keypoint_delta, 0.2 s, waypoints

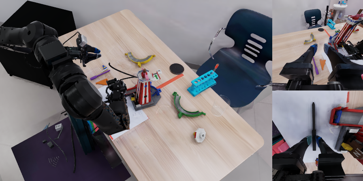R -90 1075 657, -10 98 17, 93 3 37, 11. L -168 891 839, 94 27 23, 24 0 -97, 19. Camera 1094, 1 82 57, 100 -1 0

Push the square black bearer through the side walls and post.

R502488500513501505492500496 L500500500501500495499500504
